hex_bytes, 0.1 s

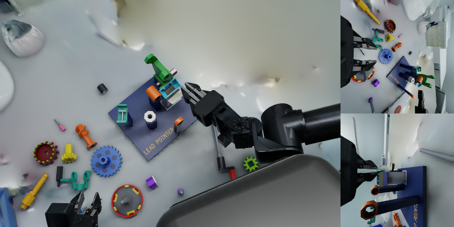R 49 758 266, -60 41 69, -76 0 -65, 11. L -217 779 -36, 5 72 69, 100 -2 -5, 34. Camera 907, 0 97 25, 100 0 0

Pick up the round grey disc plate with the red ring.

800800800800800800E8A7B58707C37D68A9848AF7
